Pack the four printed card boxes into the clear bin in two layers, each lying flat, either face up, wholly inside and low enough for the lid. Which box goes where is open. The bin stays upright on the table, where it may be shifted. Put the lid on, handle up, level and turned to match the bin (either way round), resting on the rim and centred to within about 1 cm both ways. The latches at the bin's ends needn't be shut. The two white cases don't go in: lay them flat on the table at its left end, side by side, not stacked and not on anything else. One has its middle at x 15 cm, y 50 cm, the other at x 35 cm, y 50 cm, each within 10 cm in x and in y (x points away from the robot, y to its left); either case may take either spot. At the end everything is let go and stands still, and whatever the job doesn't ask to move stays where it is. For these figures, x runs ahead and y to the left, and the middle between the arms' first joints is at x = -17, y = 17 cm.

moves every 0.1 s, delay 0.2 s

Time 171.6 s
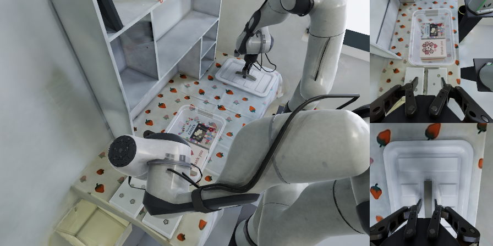C553 R603746526500600500554500584039e613589457 L484692338516594530588500453069e579578285

R502501497499500500478
R502501497499500500478
R502501497499500500478
R502501497
R502501497
R502501497
R502501497
R502501497
R502501497
R501488494
R500476492
R494457482499497500490
R486440471499495501490
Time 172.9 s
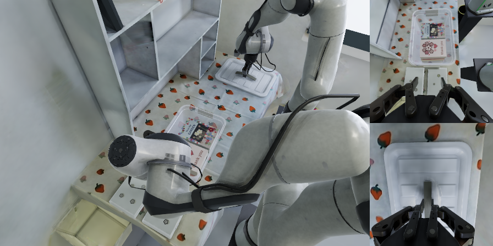C553 R603746527500600501554499584023e614588456 L484692338516594530588500453069e579578285

R470426453498491504490
R459420436497488507490
R454420425496485508490
R455421423497483508490
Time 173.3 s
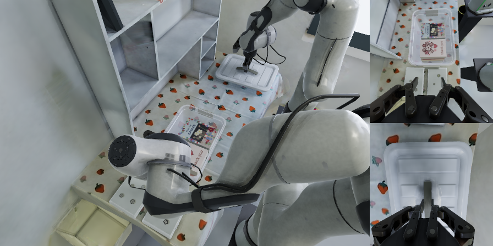C553 R601734525507600503547494588023e624583449 L484692338516594530588500453069e579578285

R457427422498479507490
R459434423499477505490
R460446422500472503490
R461455421501469501490
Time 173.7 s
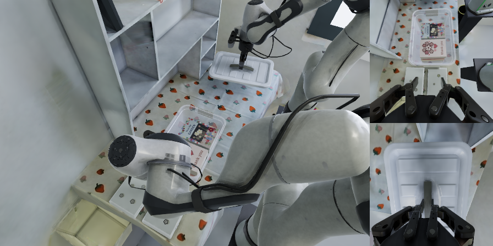C553 R585713507501600499530500595023e650579437 L484692338516594530588500453069e579578285

R462467421502465500490
R463474421502462500490
R463480421501460500490
R464482421500460500490
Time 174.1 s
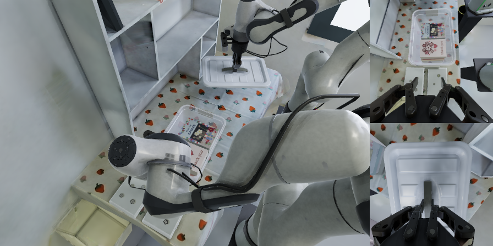C553 R570701485500600499499501600023e662580432 L484692338516594530588500453069e579578285

R463482420499460500490
R462480421499460500490
R460480424499461500490
R458482426500462499490
